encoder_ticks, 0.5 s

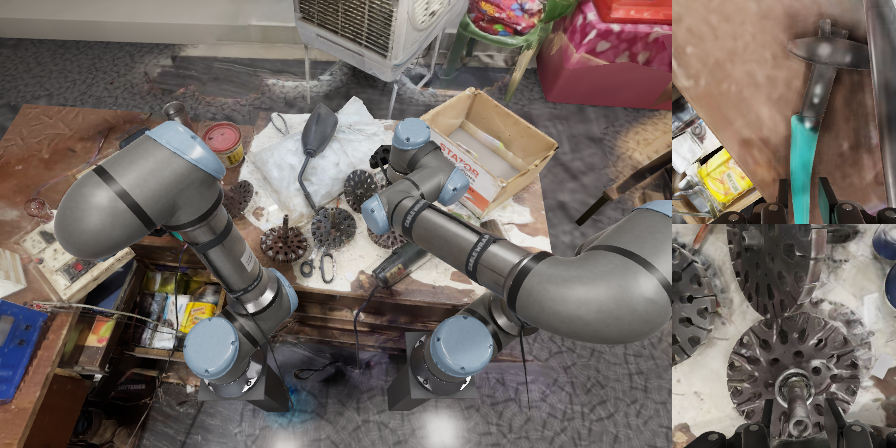R joints -56 -81 -129 -60 90 8, 382 -161 117, 0 0 -100, 44 -90 0, 38. L joints -43 -106 -128 -36 90 -2, 400 497 -13, 0 0 -100, 76 -65 0, 24. Camera -187 -4 1056, 49 0 -87, -1 -100 -1
1415,1124,576,1369,3073,2138,38,1558,844,587,1640,3075,2020,24

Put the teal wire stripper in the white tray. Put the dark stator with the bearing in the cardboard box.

1414,1107,558,1404,3073,2137,0,1560,834,585,1652,3075,2021,0
